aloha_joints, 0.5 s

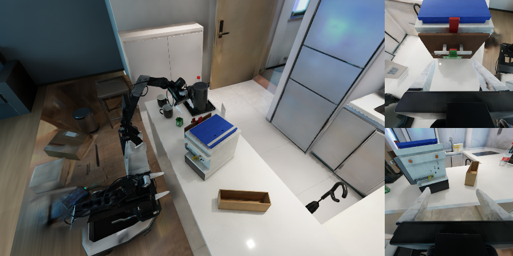R joints 0 0 0 0 0 5, 126 -338 195, 100 0 -6, 0 -100 -10, 101. L joints -22 115 -109 33 -41 32, 414 75 290, 30 -81 -50, -94 -34 -1, 88. Camera 87 -825 1055, 27 66 -70, 93 -38 0
[-0.382, 2.013, -1.904, 0.576, -0.712, 0.562, 0.87, 0.004, 0.009, -0.008, 0.000, 0.005, 0.088, 1.00]

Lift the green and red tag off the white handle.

[-0.470, 2.120, -1.906, 0.448, -0.663, 0.513, 0.48, 0.004, 0.009, -0.008, 0.000, 0.005, 0.088, 1.00]
